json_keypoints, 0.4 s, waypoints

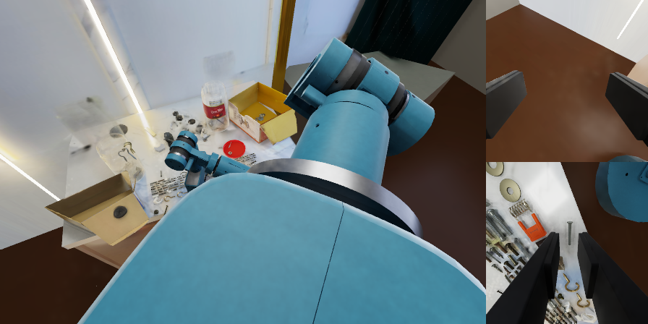R 366 -378 47, 1 -1 -100, -37 93 -1, 16. L 527 426 45, 74 2 -67, 0 -100 -3, 72. Base. Head -63 54. Camera 27 -56 841, 26 -52 -81, -89 -45 0
{"right": {"points": [365.6, -377.3, 167.3, 373.0, -395.1, 47.5, 359.8, -361.5, 47.1]}, "left": {"points": [438.1, 424.3, 124.8, 527.3, 380.2, 43.5, 527.5, 472.2, 45.8]}, "base": [0.0, 0.0, 0.000], "head": [-1.099, 0.948]}

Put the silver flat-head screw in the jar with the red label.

{"right": {"points": [365.2, -374.5, 132.5, 372.4, -391.2, 12.6, 359.7, -358.9, 12.4]}, "left": {"points": [437.9, 424.6, 124.4, 527.2, 380.4, 43.2, 527.4, 472.4, 45.5]}, "base": [-0.1, 0.0, 0.000], "head": [-1.098, 0.948]}
